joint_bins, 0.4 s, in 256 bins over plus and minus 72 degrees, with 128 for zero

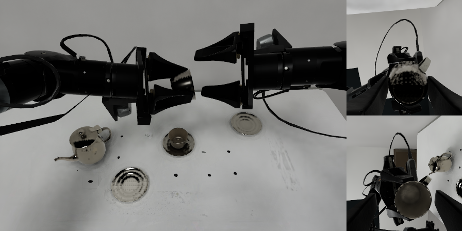R joints 8 107 -80 87 64 -25, 406 -60 300, 25 94 -21, 3 -23 -97, 76. L joints -16 111 -85 -85 62 -64, 396 -19 285, 12 -97 -21, 99 9 13, 53. Camera 86 -3 538, 68 0 -73, -2 -100 -2

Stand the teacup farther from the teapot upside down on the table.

127 128 128 128 128 129 209 120 117 142 163 120 149 86
